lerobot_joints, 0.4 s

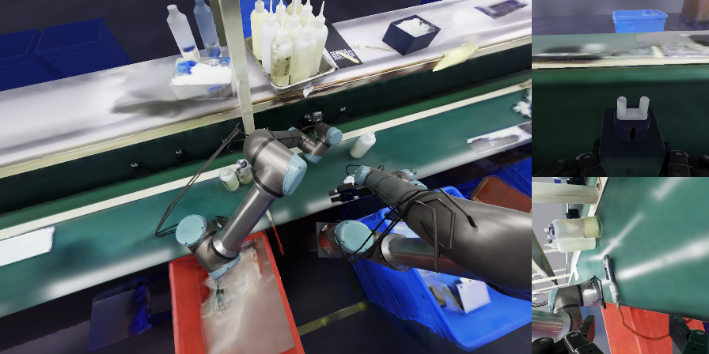R joints -107 -86 -145 -87 144 -225, 180 -274 105, -18 90 -39, -9 -41 -91, 80. L joints -131 -145 -76 -14 136 -226, 669 -195 55, 77 28 -58, 34 -94 0, 58. Camera -67 4 873, 41 4 -91, 4 -100 -2
{"right_j1.pos": -107.3, "right_j2.pos": -86.0, "right_j3.pos": -145.4, "right_j4.pos": -87.1, "right_j5.pos": 144.0, "right_j6.pos": -224.7, "right_grip.pos": 91, "left_j1.pos": -130.6, "left_j2.pos": -145.1, "left_j3.pos": -75.7, "left_j4.pos": -14.3, "left_j5.pos": 135.5, "left_j6.pos": -225.5, "left_grip.pos": 67}

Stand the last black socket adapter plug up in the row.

{"right_j1.pos": -107.3, "right_j2.pos": -86.0, "right_j3.pos": -145.4, "right_j4.pos": -87.1, "right_j5.pos": 144.0, "right_j6.pos": -224.7, "right_grip.pos": 92, "left_j1.pos": -130.6, "left_j2.pos": -145.7, "left_j3.pos": -75.6, "left_j4.pos": -14.2, "left_j5.pos": 135.5, "left_j6.pos": -225.9, "left_grip.pos": 21}
